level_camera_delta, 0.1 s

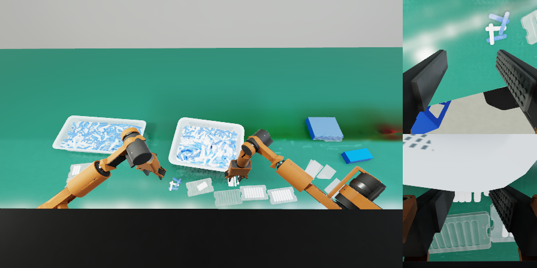R 159 913 314, 0 100 1, 100 0 -1, 39. L -203 790 290, 0 100 0, 95 0 -30, 54. Base. Camera 944, 0 85 53, 100 0 0

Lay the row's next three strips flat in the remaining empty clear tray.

R502500500500500500501 L500500500500500500499 B500500500
